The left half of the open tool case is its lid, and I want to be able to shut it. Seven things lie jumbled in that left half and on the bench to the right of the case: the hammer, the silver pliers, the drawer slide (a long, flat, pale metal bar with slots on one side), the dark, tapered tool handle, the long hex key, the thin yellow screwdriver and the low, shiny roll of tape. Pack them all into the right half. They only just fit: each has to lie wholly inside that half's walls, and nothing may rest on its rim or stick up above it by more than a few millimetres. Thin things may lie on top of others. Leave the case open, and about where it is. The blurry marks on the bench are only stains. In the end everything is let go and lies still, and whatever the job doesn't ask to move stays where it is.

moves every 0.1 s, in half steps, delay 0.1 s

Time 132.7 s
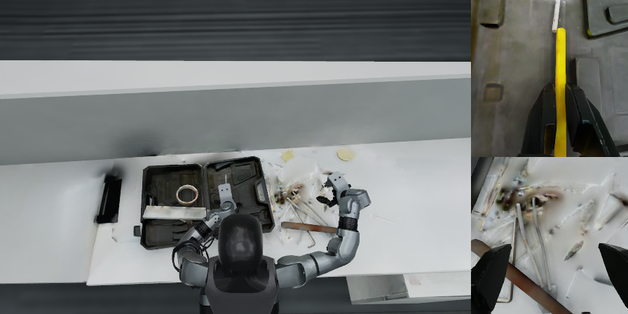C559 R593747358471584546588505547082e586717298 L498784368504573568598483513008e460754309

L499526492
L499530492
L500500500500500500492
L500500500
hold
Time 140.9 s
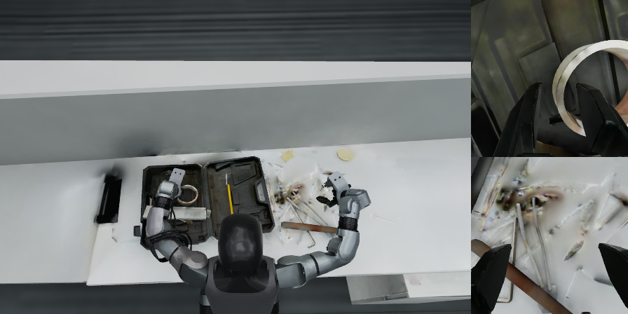C559 R593747358471584546588505547082e586717298 L442777370503594535597505478031e439724316

L491510504
L491512504
L490512502
L490512502
L491504504
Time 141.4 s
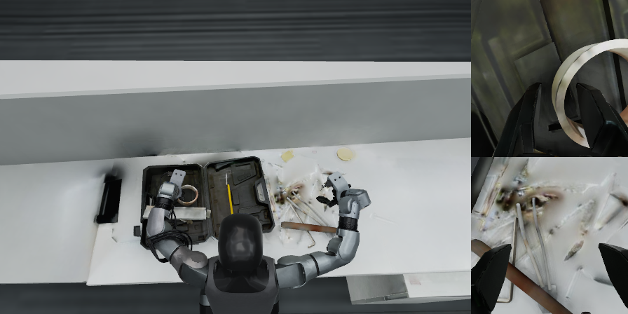C559 R593747358471584546588505547082e586717298 L442779370503593535597505478031e440725316

L491504499
L500500500500500500500
hold
hold
hold
hold
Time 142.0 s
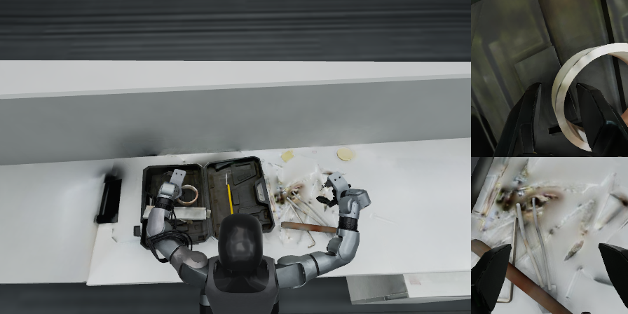C559 R593747358471584546588505547082e586717298 L443779371503593536597505477032e440725316

L496500500500498500468
L496500500500498500468
L499502498499498498482
L495502498498498501490
L495502498498498501491
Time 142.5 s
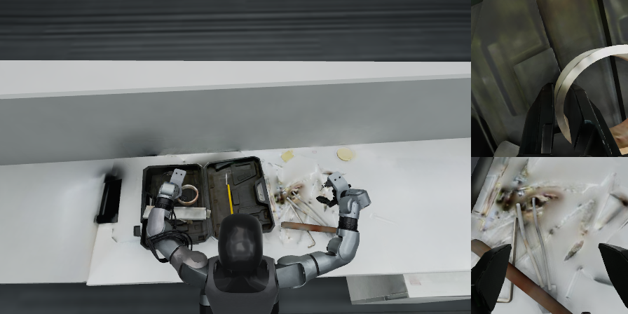C559 R593747358471584546588505547082e586717298 L443779371504593537597505477010e440725316

L495502498498498501491
L495502498
L495502498
L495502498
L495502498
L495502498
L497502497
L497502497
L497502497
L495502498
L495502498
L497502497
L497502497
L497502497
L495502498
L495502498
L497502497
L497502497
L497502497
L497502497
L497502497
L497502497
L495502498
L495502498
L497502497
hold
L497486499
L497472497499500503491
L508436499499508503491
L523402504503516501491
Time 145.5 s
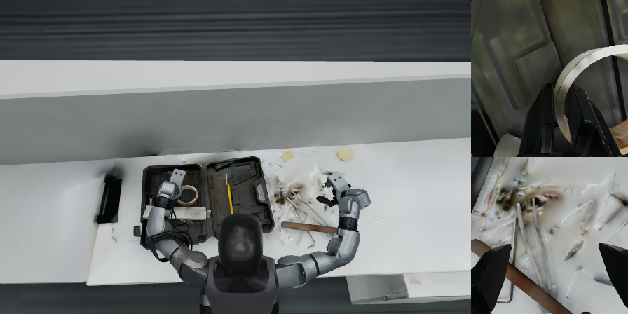C559 R593747358471584546588505547082e586717298 L442777370503594534597505477010e440724316

L552424501502526499491
L571466494499532498491
L562488495499528498491
L571488500503530497491
L578488502503532497491
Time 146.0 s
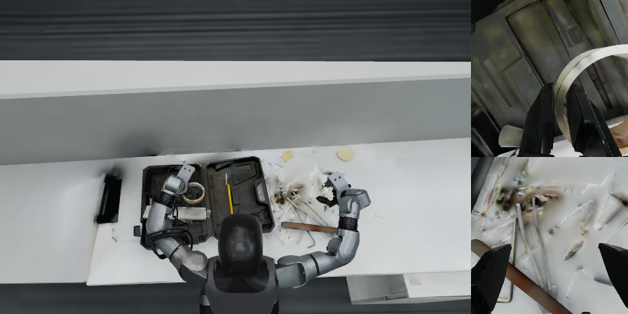C559 R593747358471584546588505547082e586717298 L453767369509594533591505460010e441719318

L570490503503530497491
L570490503503530497491
L576490503503532497491e519484516
L566488505503528497491e517482515
L570492499500528496491
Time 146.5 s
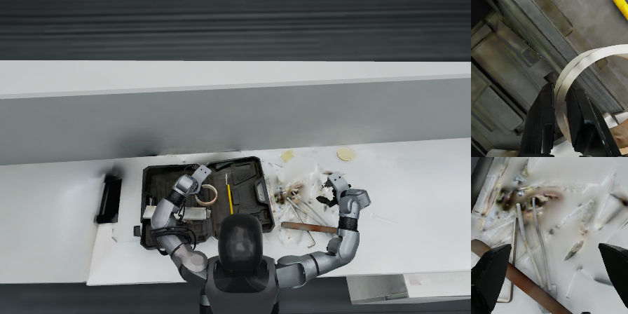C559 R593747358471584546588505547082e586717298 L467766369517594530580504440010e445718321

L577498494500532496491
L574492497502530495491
L571490496503528497491
L575490495503530497491
L574490493503530497491
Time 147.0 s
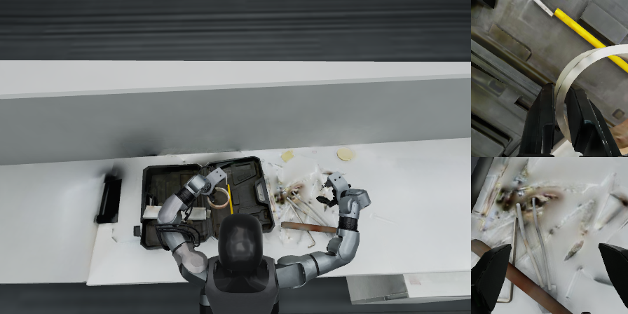C559 R593747358471584546588505547082e586717298 L482767366525594523566501425010e450718325

L574490491503528497491
L579492489503528497491
L579492487503528497491
L578492485503528497491
L578492485503526497491
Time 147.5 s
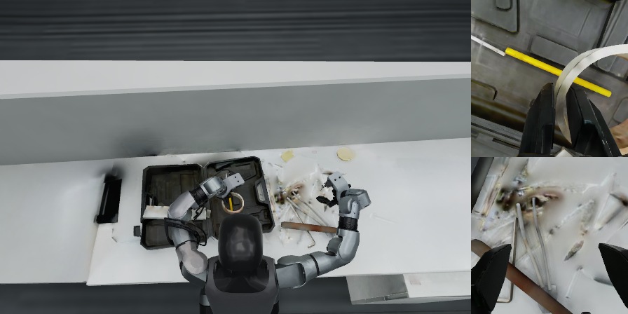C559 R593747358471584546588505547082e586717298 L499768362531594515547499412010e458718328

L577492483503526497491
L575494484503524497491e547484510
L575494484503526497491e550484508
L572496481500524496491
L550496489501516497491
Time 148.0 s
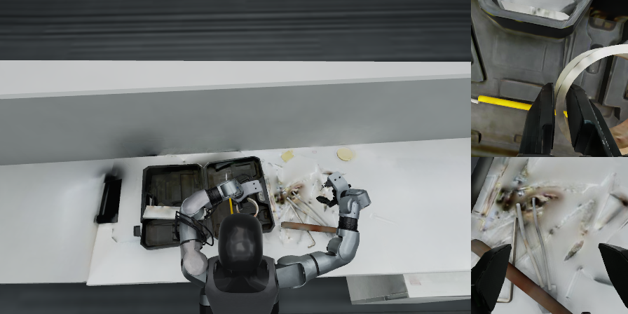C559 R593747358471584546588505547082e586717298 L516769356534594508528498404010e468717331

L538494498504512499491
L538496498503510497491
L539496496503512497491
L532494499503510497491
L528492500504508499491
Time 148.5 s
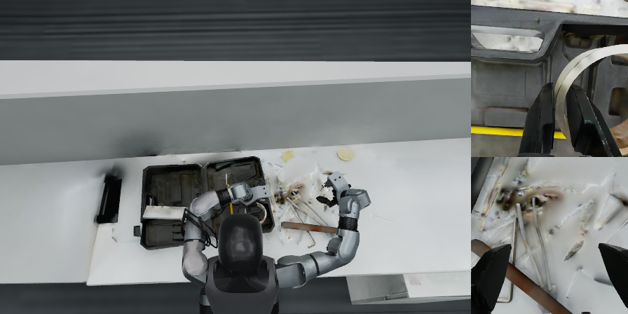C559 R593747358471584546588505547082e586717298 L524771353535594503519496402010e475717331

L524492501503506497491
L522492502503506497491
L520492503503506497491
L522492502504508499491
L520492503504506499491
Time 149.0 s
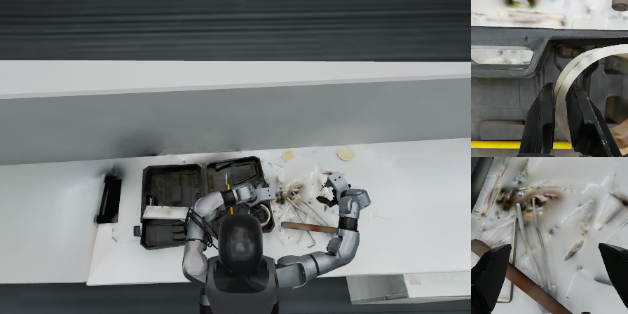C559 R593747358471584546588505547082e586717298 L528771352535593500514495401010e478717331

L513490506504504499491
L507490508
L507488506
L507488506
L507488506
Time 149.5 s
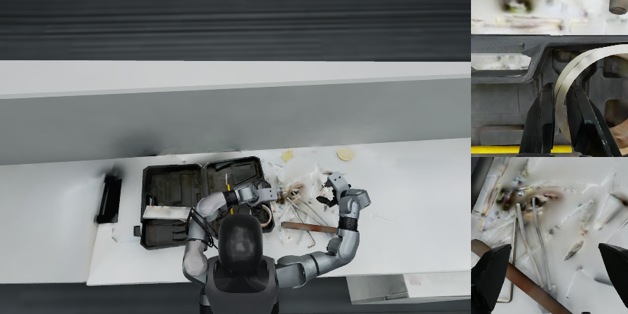C559 R593747358471584546588505547082e586717298 L529772352535594500513495401010e480717330

L507488506
L507488506
L507488506
L507488506
L506492504
L503496503
L503498501
L503496501
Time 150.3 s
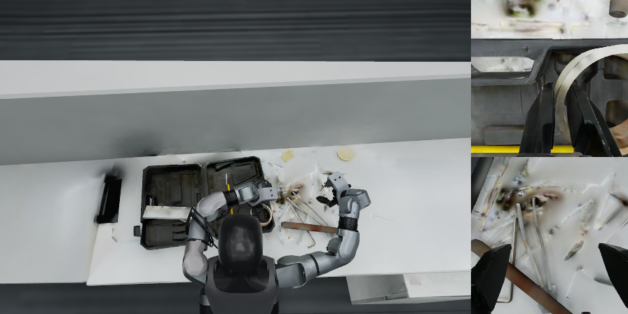C559 R593747358471584546588505547082e586717298 L530771352536593501512496401010e480717330

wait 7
L499506498
L496510495
L496512495
L496514495
L497516497
L497516499
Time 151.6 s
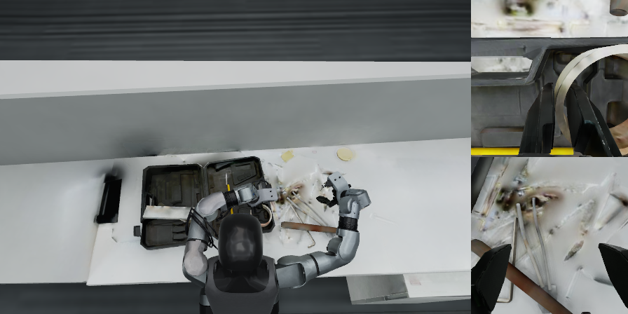C559 R593747358471584546588505547082e586717298 L530772352536593501512497401010e480718330

L496516500
L496520501
L496518500
L496518501
L497520499
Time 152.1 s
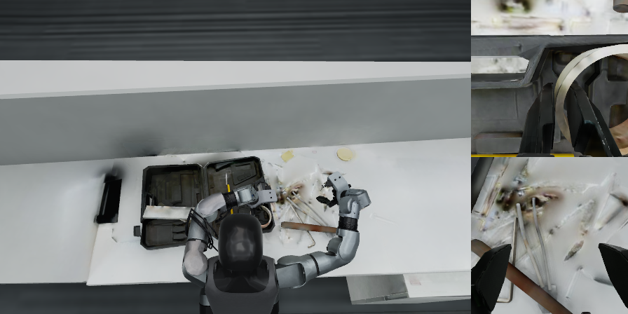C559 R593747358471584546588505547082e586717298 L530775352537593501512496401010e480720330

L498518501
L497518499
L497520499
L497518499
L498518501
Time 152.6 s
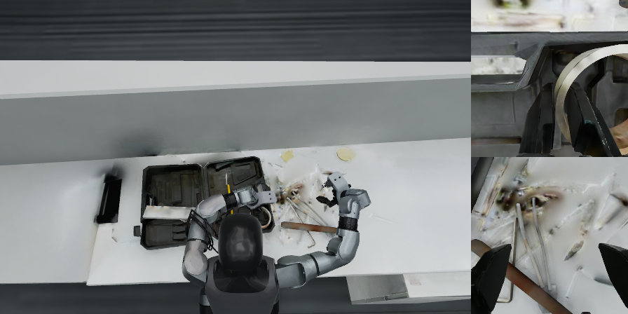C559 R593747358471584546588505547082e586717298 L530778352537593501512496401010e480721330

L497520499
L497520499
L497518499
L497520499
L497518499
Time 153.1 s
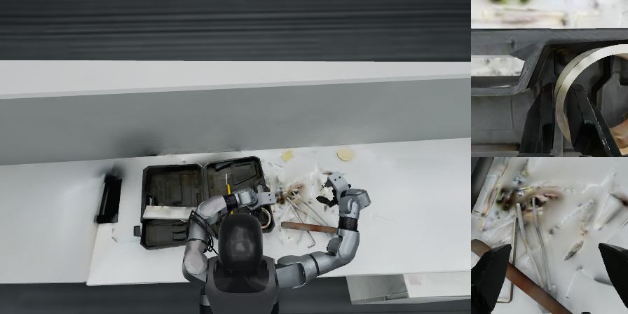C559 R593747358471584546588505547082e586717298 L530781352537593501512496401010e480723330

L497518499
L497520499
L497520497
L497516497
L500500500500500500491
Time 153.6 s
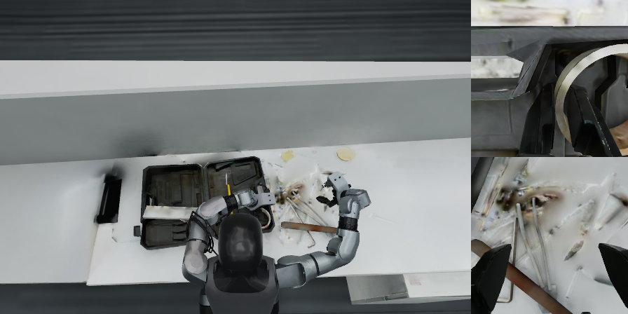C559 R593747358471584546588505547082e586717298 L530783352537593501512496401010e480724329

hold
L499500498
hold
L499500498500500500514
L498502501500500500509
L498502501500500500506
L497500499
L498500501
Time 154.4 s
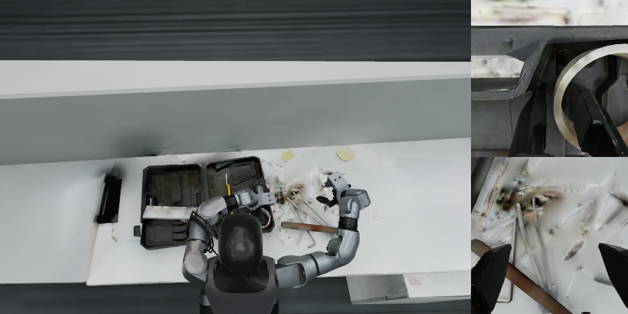C559 R593747358471584546588505547082e586717298 L530782352537593501512497401019e480724330

hold
L498484501
L500468500
L493434498
L486410497
L458434492
L437468488495504498500
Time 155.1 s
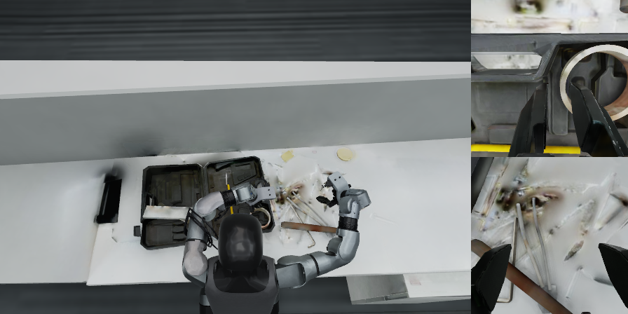C559 R593747358471584546588505547082e586717298 L528770354537593504513499401019e477717331

L431490488494504496500
L434494485496508495500
L432496485496508495500
L431498488499506496500
L432498490499506498500e433506477
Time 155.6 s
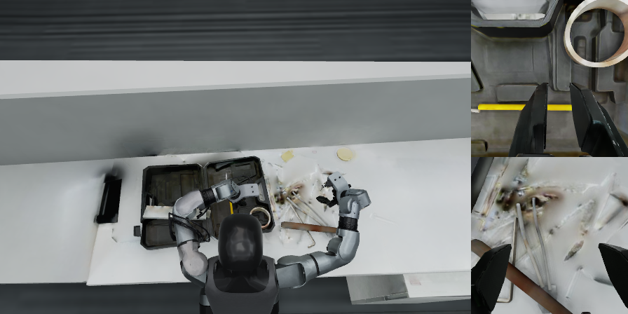C559 R593747358471584546588505547082e586717298 L511766354539592502512497401019e461714329

L429498489499506498500
L431494494501506497500
L433492492500506496500
L428498487499508496500
L430502486499506498500
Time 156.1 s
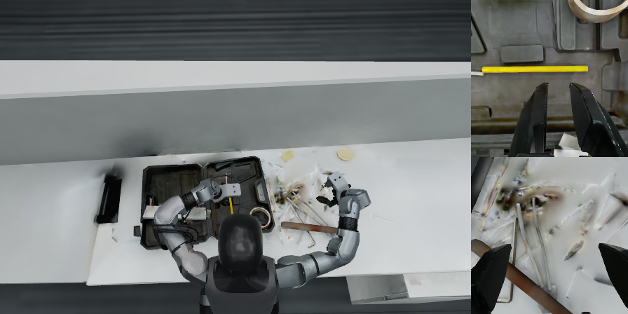C559 R593747358471584546588505547082e586717298 L494764353541591502510497401019e447713322

L431502484499506498500
L428504481497506499500
L430504480
L430504480499506498500
L427506477499506498500
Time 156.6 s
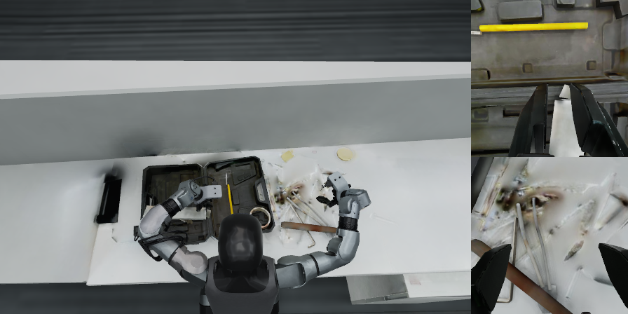C559 R593747358471584546588505547082e586717298 L478764351542591501508498400019e436711312

L429506478
L429506482499504498500
L425506484
L428506485497502497500
L453504488
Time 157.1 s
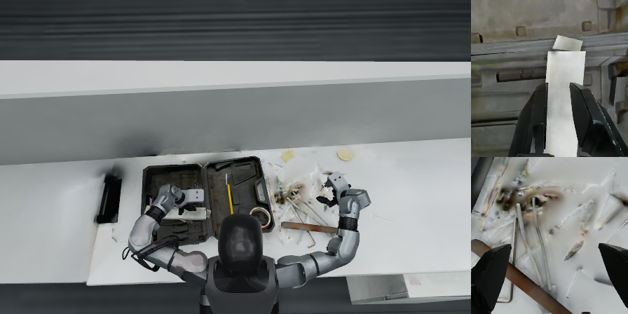C559 R593747358471584546588505547082e586717298 L462764347544590500504498400019e431710303

L460506490
L460508490497500499500
L458510491
L465508492
L469506493
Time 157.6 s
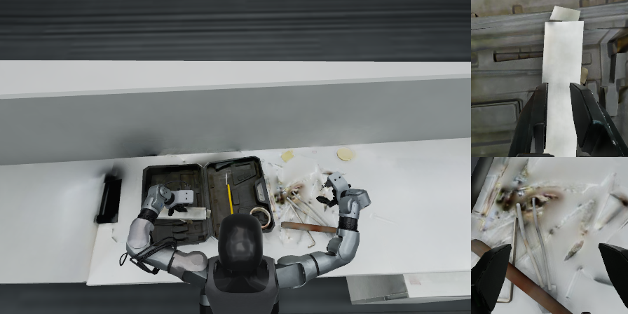C559 R593747358471584546588505547082e586717298 L454764346545589499502498400019e430710301

L473506491
L475508490
L475508490497498499500
L476508492
L477506492
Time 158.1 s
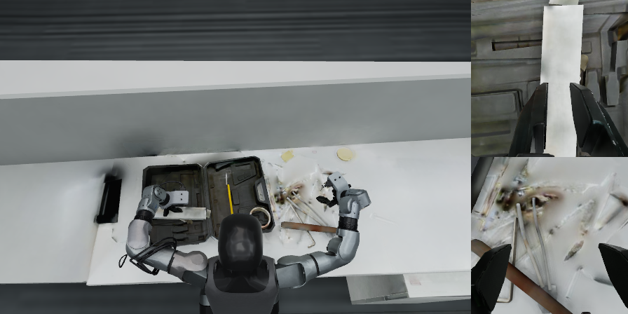C559 R593747358471584546588505547082e586717298 L450765346545589499501498400019e430711300

L486506492
L491506493
L493506492
L493506492
L495506491
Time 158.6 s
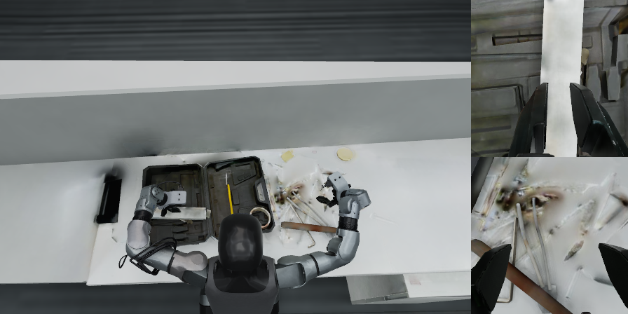C559 R593747358471584546588505547082e586717298 L448765346545589499501499400019e430711300

L495506491
L495506491
L495506491
L495506493
L495506493
L496504495
L496502495
L499502496
L499502496
L499502496
L499502496
L499502496
L499502496
hold
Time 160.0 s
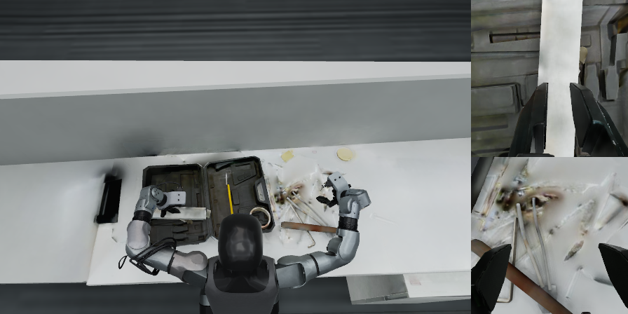C559 R593747358471584546588505547082e586717298 L447765345545589499502498400019e430711300

hold
hold
L499508498500500500540
L499514498500502500540
L500514500500502500539
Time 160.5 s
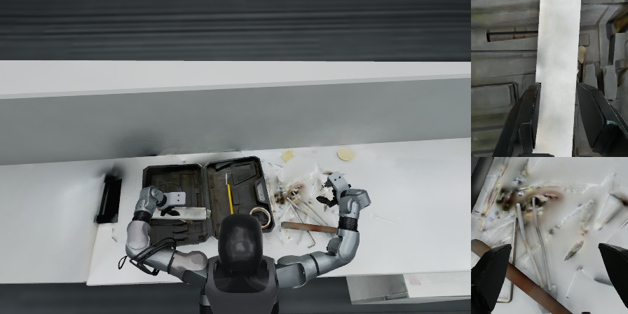C559 R593747358471584546588505547082e586717298 L447766345545589498502497400042e430711300

L500514504502502499521
L500516504502502499509
L500514504
L500514504
L500516504
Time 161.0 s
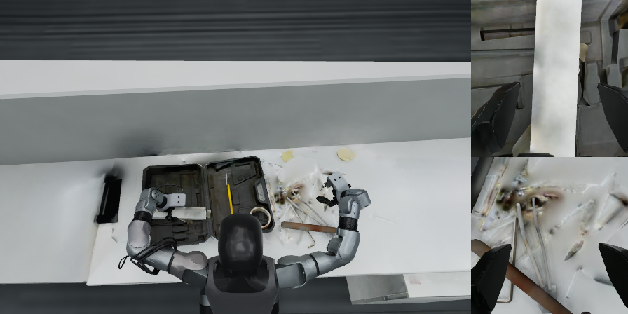C559 R593747358471584546588505547082e586717298 L447769345546589498501497400072e430712301

L501514502
L501514502
L501516502500502500500
L499516503
L497516503
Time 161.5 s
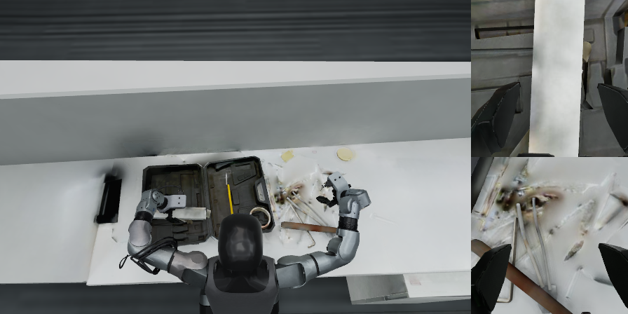C559 R593747358471584546588505547082e586717298 L447772345546589497501496400072e430714302

L497516503502502499500
L499516503
L499516503
L500516504
L501514502
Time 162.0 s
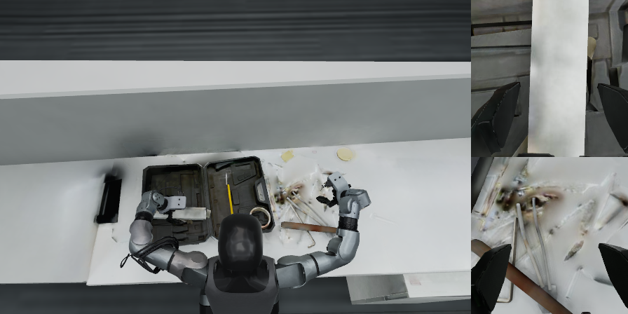C559 R593747358471584546588505547082e586717298 L447775345547588497500497400072e430715303

L499508503
L499504503
hold
hold
hold
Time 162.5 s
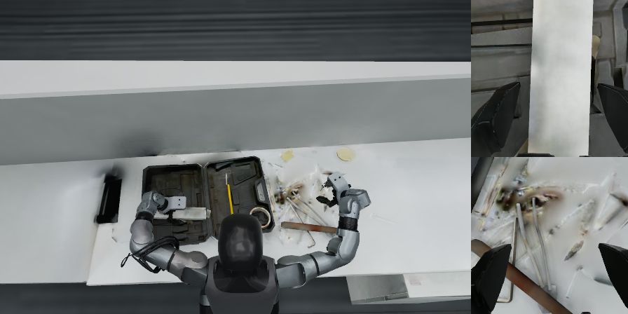C559 R593747358471584546588505547082e586717298 L447776345547588498500497400072e431716303

L500502500500502500460
L500502500500502500460
L500502500500502500460
L500502500500500500460
L500502500500500500460
